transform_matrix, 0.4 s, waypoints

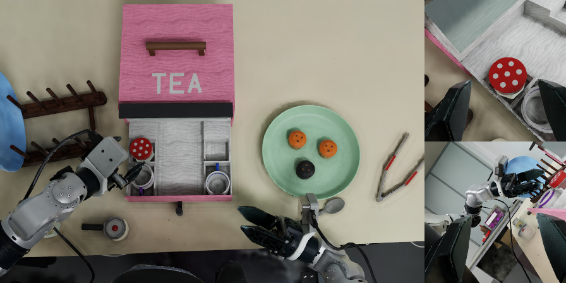R 187 -106 110, 35 89 28, 57 4 -82, 57. L 305 108 80, 59 -49 -64, -70 -71 -11, 57. Camera 93 -53 930, 27 1 -96, 4 -100 0
right matrix: 0.743 0.572 0.347 0.187 -0.447 0.038 0.894 -0.106 0.498 -0.820 0.284 0.110; gripper: 0.057
left matrix: 0.400 -0.699 0.593 0.305 -0.514 -0.706 -0.486 0.108 0.759 -0.110 -0.642 0.080; gripper: 0.057

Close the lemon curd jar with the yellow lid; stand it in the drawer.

right matrix: 0.743 0.572 0.348 0.188 -0.447 0.038 0.894 -0.106 0.498 -0.819 0.284 0.110; gripper: 0.058
left matrix: 0.017 -0.906 0.424 0.280 -0.818 -0.257 -0.515 0.144 0.575 -0.337 -0.745 0.085; gripper: 0.058
